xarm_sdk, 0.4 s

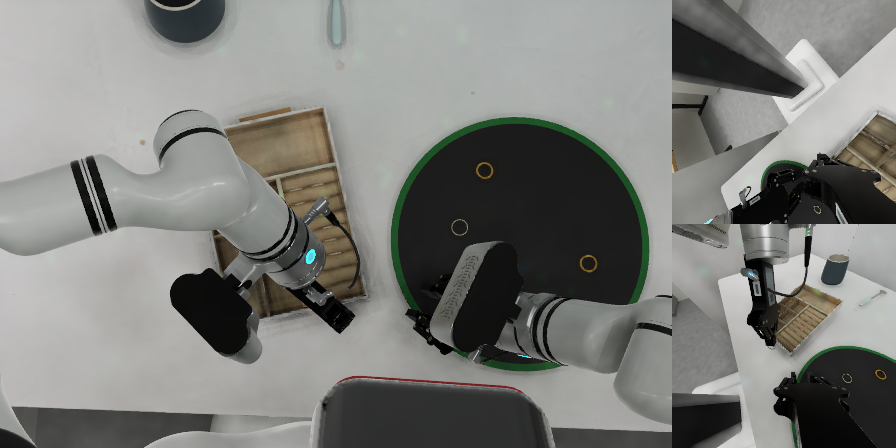R 205 -32 48, 16 49 -85, 91 -40 -6, 24. L 179 56 69, -21 -43 -88, 54 70 -47, 1. Camera 76 50 1067, 20 2 -98, 10 -99 0
right.set_servo_cartesian([204.9, -32.4, 48.4, -176.0, -31.0, 64.2])
right.set_gripper_position(336)
left.set_servo_cartesian([178.8, 56.1, 69.1, -151.9, 5.0, 144.7])
left.set_gripper_position(14)

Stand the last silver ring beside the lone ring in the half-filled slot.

right.set_servo_cartesian([252.9, -55.3, 43.4, -175.9, -19.2, 60.7])
right.set_gripper_position(325)
left.set_servo_cartesian([200.1, 72.7, 74.9, -165.1, 5.9, 131.3])
left.set_gripper_position(0)
